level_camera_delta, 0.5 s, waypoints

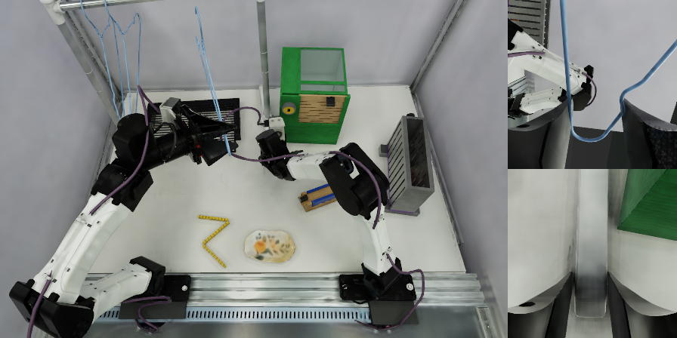R 24 961 615, -8 61 79, 99 0 11, 34. L -76 571 412, 86 10 51, 4 -99 13, 52. Camera 980, -4 87 50, 100 4 0

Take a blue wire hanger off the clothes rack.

R496499479501505499466 L500500500500500500459
